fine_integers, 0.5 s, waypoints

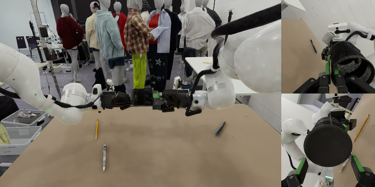R 521 -49 186, 0 100 -1, 48 -1 -88, 82. L 570 27 170, 0 -100 1, -49 1 87, 6. Camera -141 -23 539, 91 3 -42, 2 -100 -4
52057,-4930,18574,-15437,-3912,-3891,8220,56961,2713,16984,15264,-4014,4046,607

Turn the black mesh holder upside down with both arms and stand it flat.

52688,-3000,18912,-15487,-3898,-3922,3949,56969,2742,17029,15265,-4014,4043,21
